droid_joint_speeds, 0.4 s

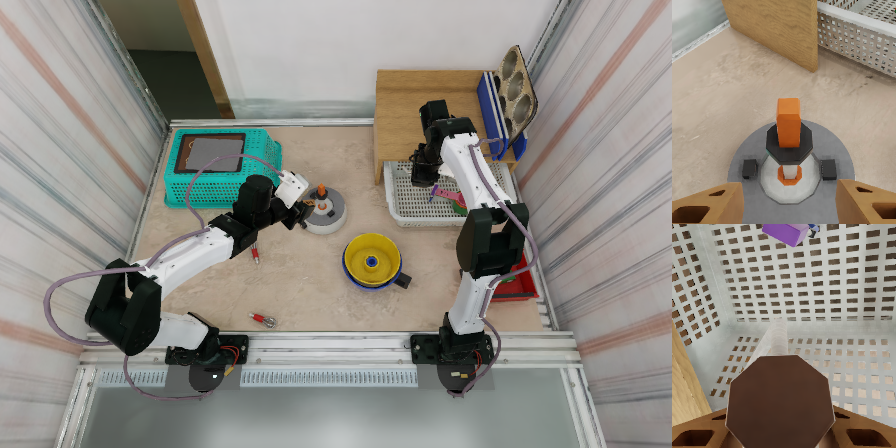R joints 9 108 101 -66 -2 106, 420 -239 165, 28 7 -96, -95 15 -27, 29. L joints -31 79 46 5 10 13, 344 61 173, 65 -60 -48, -72 -69 -11, 38. Camera -168 -28 960, 48 1 -88, 0 -100 -1

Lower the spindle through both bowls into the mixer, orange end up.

[0.00, 0.00, -0.46, 0.51, -0.01, 0.00, 1.00, -0.06, 0.27, 0.55, -0.68, -0.10, 0.01, 0.59]
